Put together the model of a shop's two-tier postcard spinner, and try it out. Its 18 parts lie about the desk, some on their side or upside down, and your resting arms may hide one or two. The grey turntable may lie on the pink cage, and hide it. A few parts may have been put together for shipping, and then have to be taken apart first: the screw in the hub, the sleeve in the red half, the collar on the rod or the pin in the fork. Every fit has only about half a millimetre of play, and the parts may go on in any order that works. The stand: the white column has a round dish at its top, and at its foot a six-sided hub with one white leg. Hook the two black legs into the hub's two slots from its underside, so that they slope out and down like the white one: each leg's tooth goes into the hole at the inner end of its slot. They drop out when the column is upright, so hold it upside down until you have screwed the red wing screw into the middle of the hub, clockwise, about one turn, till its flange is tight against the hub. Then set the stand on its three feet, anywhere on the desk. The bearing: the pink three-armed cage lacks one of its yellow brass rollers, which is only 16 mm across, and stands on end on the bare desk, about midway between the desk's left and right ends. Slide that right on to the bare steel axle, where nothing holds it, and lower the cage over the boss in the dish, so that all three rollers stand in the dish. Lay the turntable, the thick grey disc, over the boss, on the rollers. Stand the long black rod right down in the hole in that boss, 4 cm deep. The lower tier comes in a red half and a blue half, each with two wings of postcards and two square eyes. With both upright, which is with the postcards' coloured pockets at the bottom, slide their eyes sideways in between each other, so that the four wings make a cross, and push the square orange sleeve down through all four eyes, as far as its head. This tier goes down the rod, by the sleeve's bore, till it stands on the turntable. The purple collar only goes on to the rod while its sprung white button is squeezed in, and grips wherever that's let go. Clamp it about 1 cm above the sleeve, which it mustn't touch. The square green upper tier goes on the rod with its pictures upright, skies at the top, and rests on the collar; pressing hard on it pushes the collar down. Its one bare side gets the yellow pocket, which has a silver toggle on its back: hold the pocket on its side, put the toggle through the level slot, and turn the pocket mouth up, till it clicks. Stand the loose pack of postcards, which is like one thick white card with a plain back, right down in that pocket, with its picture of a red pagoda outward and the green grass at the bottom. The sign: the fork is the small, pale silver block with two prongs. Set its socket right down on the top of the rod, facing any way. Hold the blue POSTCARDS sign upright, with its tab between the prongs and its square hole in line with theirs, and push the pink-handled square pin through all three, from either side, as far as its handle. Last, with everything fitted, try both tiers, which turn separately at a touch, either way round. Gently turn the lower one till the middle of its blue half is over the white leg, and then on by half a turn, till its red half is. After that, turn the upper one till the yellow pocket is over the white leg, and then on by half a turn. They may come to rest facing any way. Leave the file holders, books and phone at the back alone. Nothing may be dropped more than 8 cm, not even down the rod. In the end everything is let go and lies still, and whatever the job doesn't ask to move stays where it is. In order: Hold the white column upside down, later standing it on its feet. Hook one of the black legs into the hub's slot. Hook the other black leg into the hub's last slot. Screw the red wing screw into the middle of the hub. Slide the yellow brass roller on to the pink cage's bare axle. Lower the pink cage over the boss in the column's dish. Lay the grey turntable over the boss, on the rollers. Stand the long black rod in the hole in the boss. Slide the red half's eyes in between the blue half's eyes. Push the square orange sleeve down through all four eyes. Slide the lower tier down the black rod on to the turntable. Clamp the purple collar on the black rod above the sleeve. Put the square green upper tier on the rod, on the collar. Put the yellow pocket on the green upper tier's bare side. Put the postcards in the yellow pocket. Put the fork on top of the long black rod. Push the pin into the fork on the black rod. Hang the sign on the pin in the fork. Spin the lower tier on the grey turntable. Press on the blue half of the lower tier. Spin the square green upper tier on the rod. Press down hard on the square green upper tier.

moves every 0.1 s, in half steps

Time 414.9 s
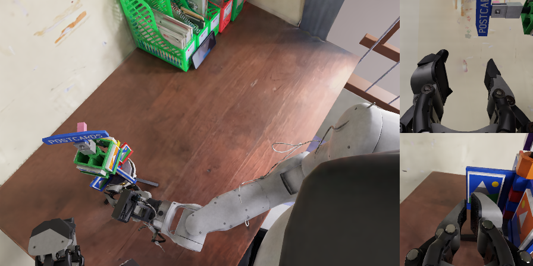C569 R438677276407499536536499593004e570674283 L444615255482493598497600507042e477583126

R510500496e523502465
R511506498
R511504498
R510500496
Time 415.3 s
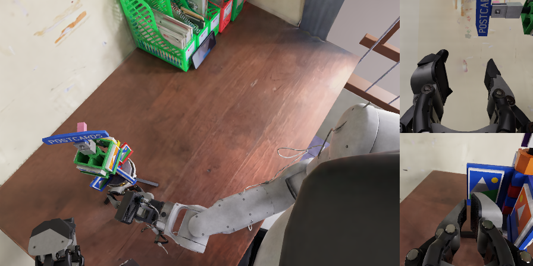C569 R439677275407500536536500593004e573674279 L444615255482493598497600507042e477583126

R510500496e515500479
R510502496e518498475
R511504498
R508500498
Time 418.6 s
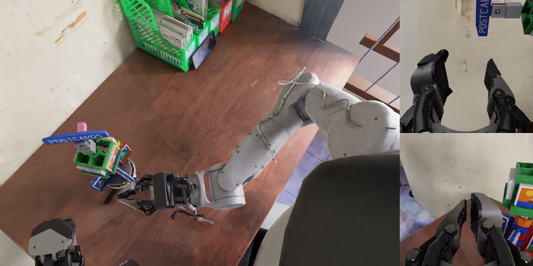C569 R456650269402485487487500599004e573652333 L444615255482493598497600507042e477583126

R539522575506498487500e526406580
R536520581505504485500e530410564
R533518585503508486500e531416551
R530512580503510489500e530426538
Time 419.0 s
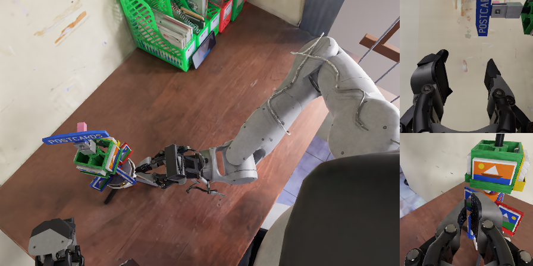C569 R463655285401495491491500600004e579636345 L444615255482493598497600507042e477583126

R527508570501510490500e528440527
R520504551500508493500e522456517
R512500530502506496500e514474508
R505498511e505490504
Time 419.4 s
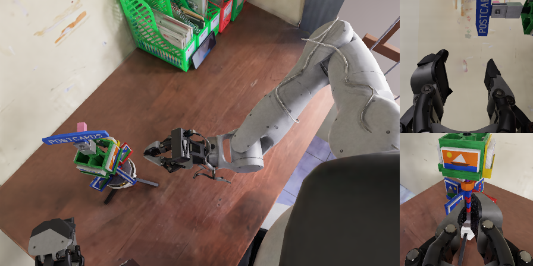C569 R466656294400500496496499600004e583628349 L444615255482493598497600507042e477583126

hold
hold
R499496498
hold
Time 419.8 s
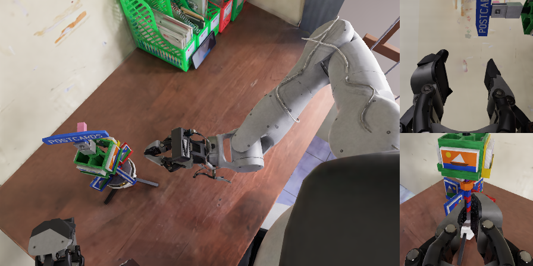C569 R466656294400500496496499600004e583628349 L444615255482493598497600507042e477583126

hold
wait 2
R488500500
R476500499
R469498500
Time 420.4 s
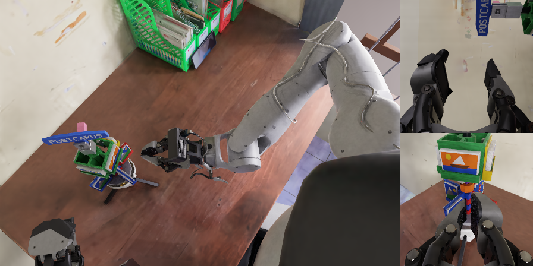C569 R464656294400500496496499600004e581629349 L444615255482493598497600507042e477583126

R468496498
R467498499
R469498500498498501500
R471496502
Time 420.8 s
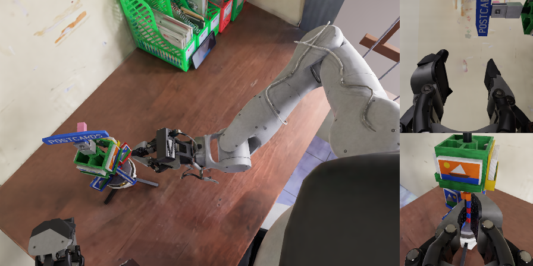C569 R458655294400500495495500600004e577631348 L444615255482493598497600507042e477583126

R475498501
R478498502
R479500504
R484498505
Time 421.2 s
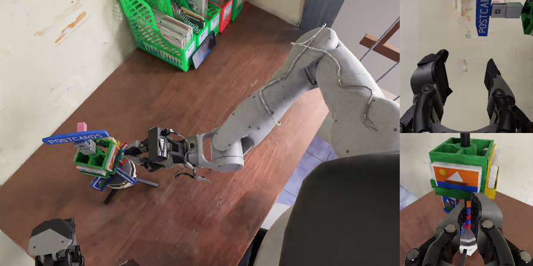C569 R454655294400500495495500600004e575632347 L444615255482493598497600507042e477583126

R491498508500496500500
R494500513500492500500
R495500522501492502500
R495500522501494502500
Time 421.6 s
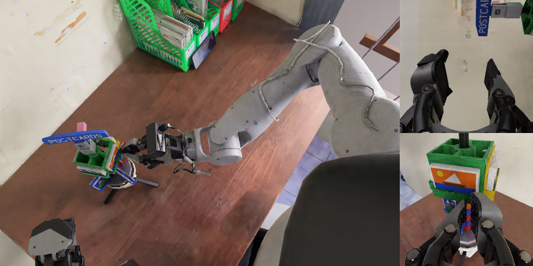C569 R453655295401499489489501599004e576630348 L444615255482493598497600507042e477583126

R494500518503494501500
R493498516502494499500
R493498516500494500500
R493498516501496502500
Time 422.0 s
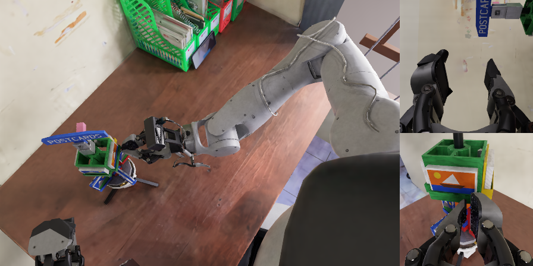C569 R452655297401500484484501599004e577628349 L444615255482493598497600507042e477583126

R495500515501496502500
R496498512500494500500
R495498510
R495498510503498501500
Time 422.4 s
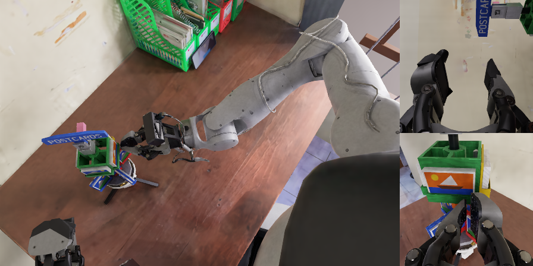C569 R452655299402499481480501598004e577627349 L444615255482493598497600507042e477583126

R494500509503496501500
R493500511502496499500
R493500511500496500500
R493500511500494500500
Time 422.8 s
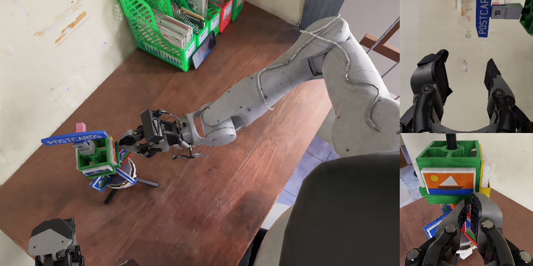C569 R451655300403500476476501597004e577627350 L444615255482493598497600507042e477583126

R493500511
R494498513501498502500
R497498507
R497500507
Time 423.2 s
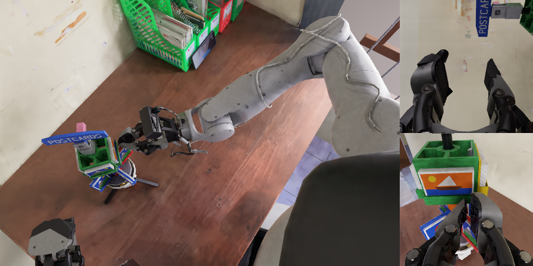C569 R450655301403499475475501597004e577626350 L444615255482493598497600507042e477583126

hold
hold
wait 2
R491498508502492499500
R483498515502484499500
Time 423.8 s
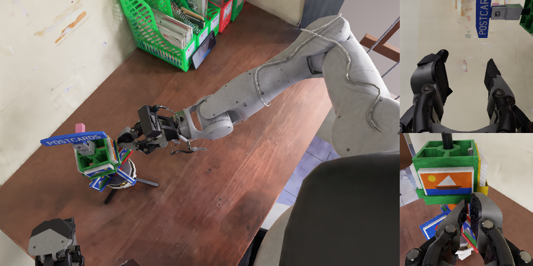C569 R449655301405500470470501595004e577626350 L444615255482493598497600507042e477583126

R479496523503488501500
R477498519503486501500
R475500513502482499500
R478500514500488500500
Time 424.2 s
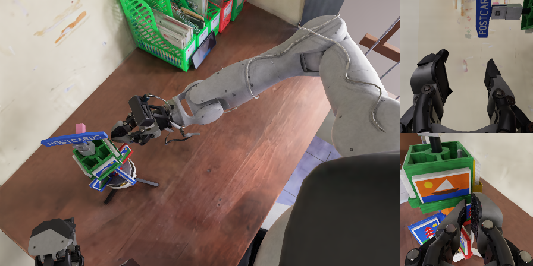C569 R445655305409500459459500591004e574626350 L444615255482493598497600507042e477583126

R476500510501488502500
R473500505500482500500
R476498507500486500500
R474498504501488502500
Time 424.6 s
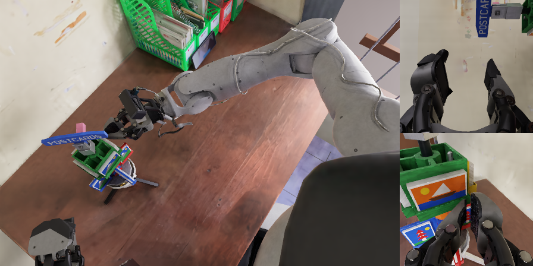C569 R441655306414500450450500586004e569627349 L444615255482493598497600507042e477583126

R473500498500482500500
R476500499500486500500
R475498497501488502500
R473500491500482500500
